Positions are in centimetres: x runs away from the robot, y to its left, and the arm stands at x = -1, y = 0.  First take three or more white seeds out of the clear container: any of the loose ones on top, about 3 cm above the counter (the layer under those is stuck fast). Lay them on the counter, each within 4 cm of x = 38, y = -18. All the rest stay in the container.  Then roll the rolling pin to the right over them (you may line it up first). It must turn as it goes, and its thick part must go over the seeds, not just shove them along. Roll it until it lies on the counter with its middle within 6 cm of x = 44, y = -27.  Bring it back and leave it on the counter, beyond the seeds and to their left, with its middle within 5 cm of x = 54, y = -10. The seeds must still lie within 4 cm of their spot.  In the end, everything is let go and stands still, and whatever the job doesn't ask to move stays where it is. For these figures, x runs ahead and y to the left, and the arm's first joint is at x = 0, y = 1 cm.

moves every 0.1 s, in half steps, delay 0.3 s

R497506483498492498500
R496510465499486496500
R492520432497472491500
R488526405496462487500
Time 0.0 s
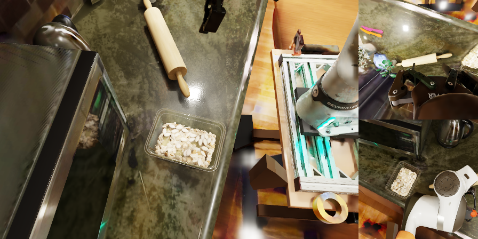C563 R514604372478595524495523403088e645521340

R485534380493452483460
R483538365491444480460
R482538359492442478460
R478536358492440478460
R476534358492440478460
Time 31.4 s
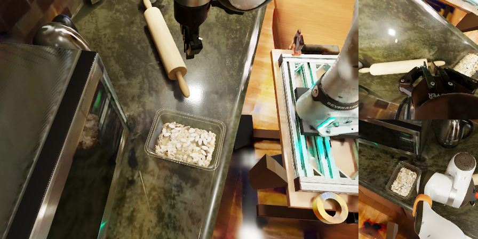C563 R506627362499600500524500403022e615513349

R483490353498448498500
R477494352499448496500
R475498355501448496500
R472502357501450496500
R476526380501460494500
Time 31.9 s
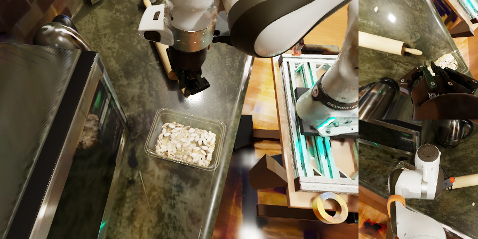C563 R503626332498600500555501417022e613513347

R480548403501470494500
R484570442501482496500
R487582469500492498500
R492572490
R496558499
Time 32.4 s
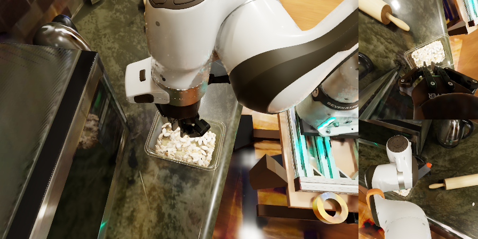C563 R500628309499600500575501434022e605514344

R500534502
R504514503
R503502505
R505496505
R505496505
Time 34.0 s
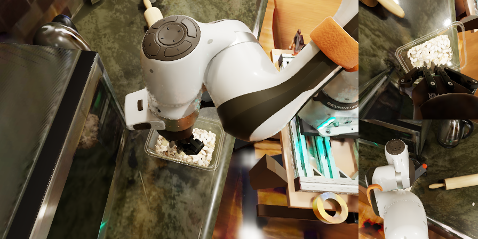C563 R498642304501600499577499436022e594515340

R506504511
R506506511
R504508511
R505510509
R503512509
R503510509
R503510509
R505510509
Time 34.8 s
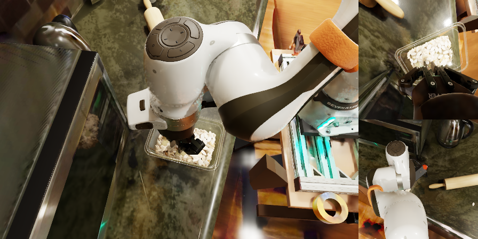C563 R498643305500600499577499436022e594515341

R505510509
R505510509
R505510509
R505510509
R505508509
R505508509
R505508509
R505508509
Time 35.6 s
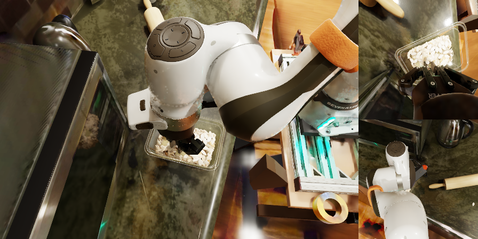C563 R498643305500600499577500436022e594515341

R505508509
R505508507
R505508507
R505508505
R505508505
R506508503
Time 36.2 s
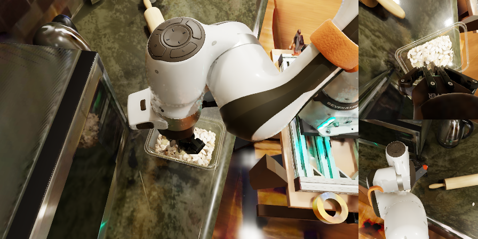C563 R498643305499600499577500437022e594515341

R506508503
R506508503
R506508503
R506508503
R506508503
R506508503
R506508503
R506506503500500498477
R506504503500500498477
R506504503500500498480
R509504497501500496488
R509498497501500496488
R509492497501500496488
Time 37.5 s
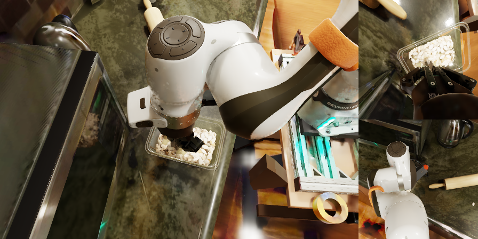C563 R498643306499600500577501436011e594515341

R509482497
R509470497
R509464497
R507458497
R503460494
R499464492
R497468491
R497472491
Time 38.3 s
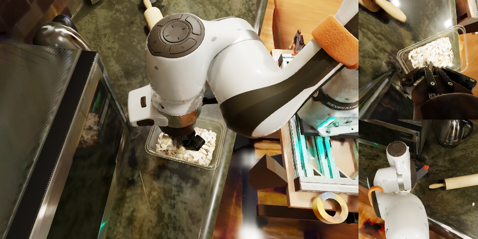C563 R499642307500600500577500436011e595515341

R497472491
R497472491
R495474491
R495478491
R495480491
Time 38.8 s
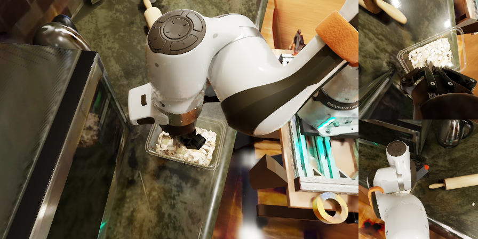C563 R499641307500600500577500436011e596515341

R495482491
R495486491
R497488491
R497488491
R497488491
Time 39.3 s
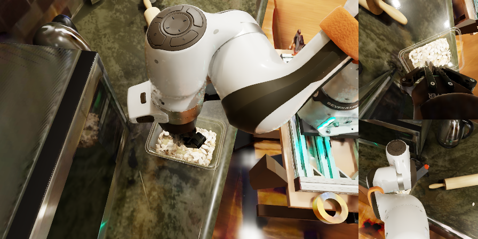C563 R499639307500600500577500436011e597515342

R497488491
R497488491
R497490491
R497492491
R499496492
R501500494
R501502496
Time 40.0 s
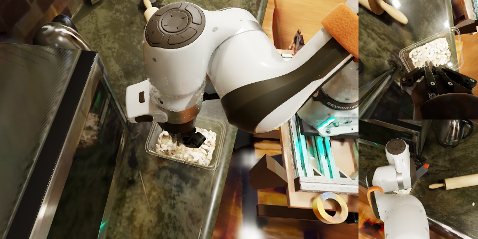C563 R499638307500600501577500436011e597515342

R501502496
R501502496
R501502496
R501502496
R501502496
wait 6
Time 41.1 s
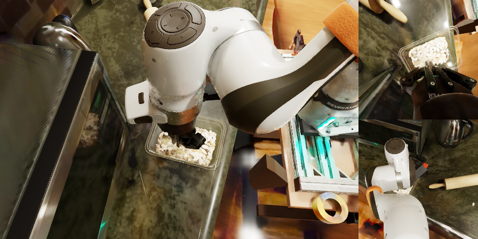C563 R499638306500600500578500437011e597515342

R500482502
R499462504
R507440532
R514426561500504502490
R526440604500508502490
R537460636499510504490
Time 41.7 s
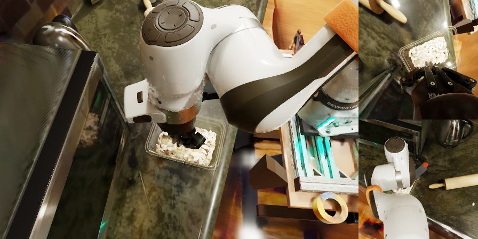C563 R499636306501600500577499436011e599514342

R548484655500512502490
R555498662500512502490
R557502660500510502490
R555500658501510504490
R554498658503510505490
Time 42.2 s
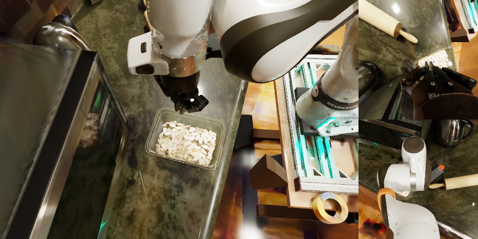C563 R501627325501600500573499432011e609513346

R554498658503510505490
R552498657504510503490
R552500657504510503490
R552500655504508503490
R550502655506508503490
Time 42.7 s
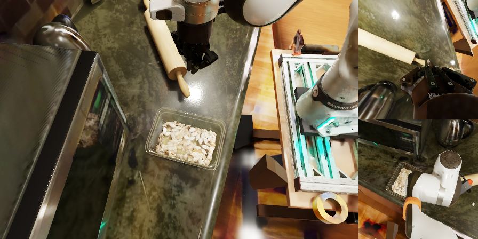C563 R509627354501600498567498426011e618513350

R550502655506508501490
R548504653504510501490
R538530633504508501490
R524556616504508501490
R505586578506506501490
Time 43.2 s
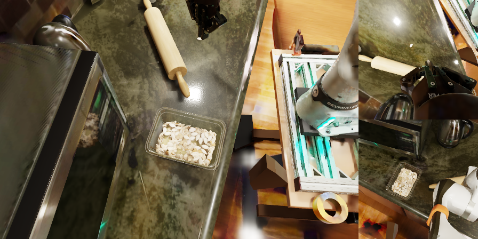C563 R516627381501600498561498421011e622514352

R490608547508502499490
R486608522506500499490
R484596509
R485572503
R485552503
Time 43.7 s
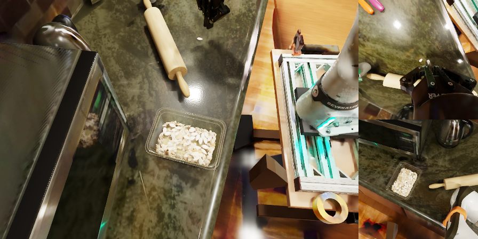C563 R522637400500600498556498417011e616514354

R487532502
R491518503
R491510503503498505490
R493506503503498505490
R493506503503498505490
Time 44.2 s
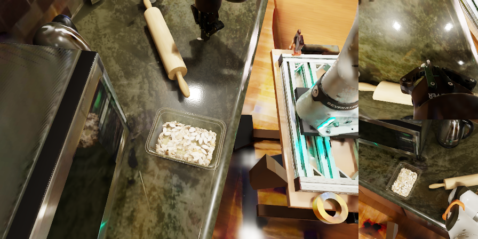C563 R521648400502600499556498417011e605514356

R493506503
R493506503
R493506503
R498506502
R500506502
R502504502
R502502502
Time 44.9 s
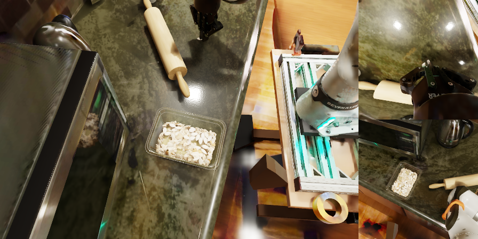C563 R519648400501600500556499417011e605514356

R502502502
R502502502
R504502503
R503500505
R501500504
hold
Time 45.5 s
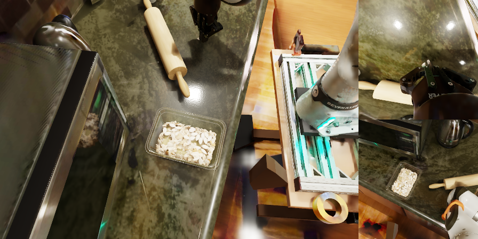C563 R519649400500600500556500417011e605514356

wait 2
R502498502500500500514
R502498502500500500511
R500498502500500500511
hold
R500478500
R500460500
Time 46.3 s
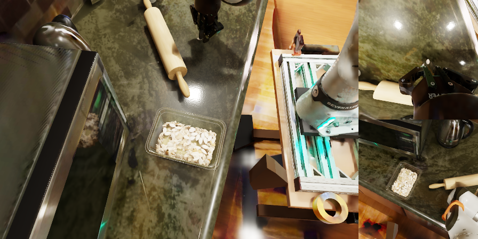C563 R520649400500600500556500417019e605514356

R500422500
R503388496
R498370467498510500500
R495368436498520500500
R490402395500532500500
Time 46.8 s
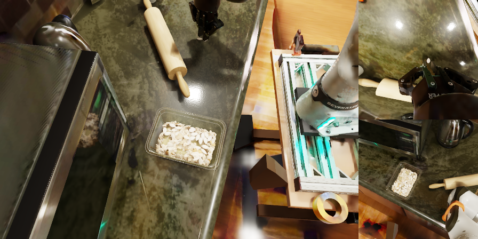C563 R519645401500600501558501418022e607514356

R487438366500542498500
R486468351501550496500
R487488343499554496500
R487494341497556495500
R489492344494556497500
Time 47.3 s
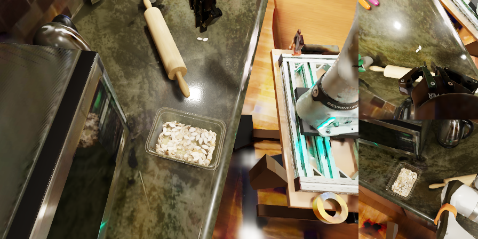C563 R515628388498600500546501411022e620514353

R487490345494556497500
R487488345494558497500
R484488347496558497500
R480488346496558497500
R476490346497558495500
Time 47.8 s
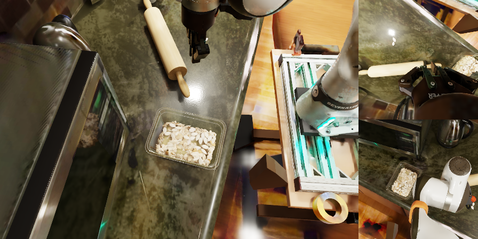C563 R510628362498600501520501402022e620514349

R472492345495558495500
R472500349495556493500
R469504350495556493500
R475530376495544493500
R479552399495534493500
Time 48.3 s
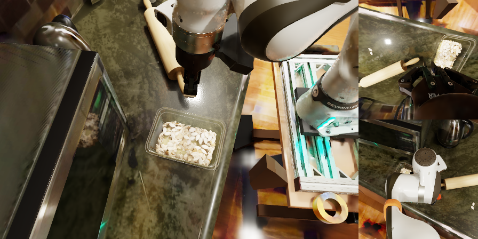C563 R506626334497600500488500401022e618513345

R485570434495522493500
R489580459497516493500
R492570476497510495500
R497556483499508496500
R500534488498508498500
